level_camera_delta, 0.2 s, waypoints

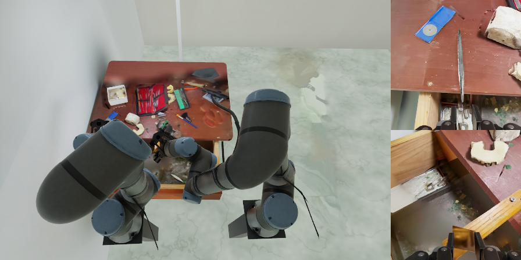R -171 996 433, -50 82 29, 51 0 86, 27. L -397 984 482, -2 88 47, 100 -1 6, 21. Camera 1021, 1 87 49, 100 -2 0

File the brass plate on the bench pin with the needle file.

R502503499500500499473 L499512507500498500499
